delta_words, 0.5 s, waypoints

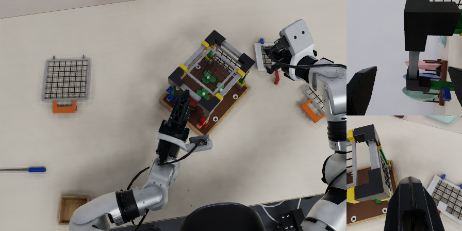R 209 754 377, -50 58 65, 82 8 56, 0. L 29 782 274, 34 -10 93, 5 99 9, 78. Camera 938, 0 96 29, 100 0 0

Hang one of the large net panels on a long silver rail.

R right 113 down 84 near 68 tipnear 8 ccw 1 tipright 2 L left 70 up 22 near 53 tipnear 17 cw 4 tipright 17 open 5
